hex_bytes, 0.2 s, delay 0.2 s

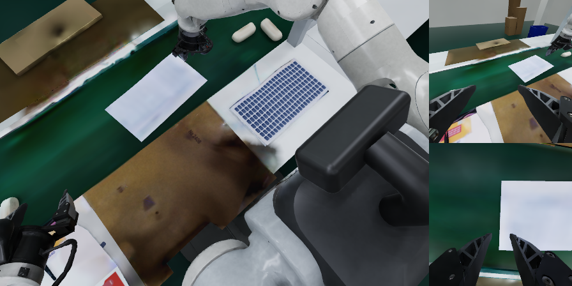R -92 694 585, -13 98 12, -67 0 -74, 37. L -353 508 43, -26 57 78, 95 0 31, 82. Camera 752, 1 94 33, 100 -1 0

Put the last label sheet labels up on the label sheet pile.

80A80D8128008008008D8800800800800800800000
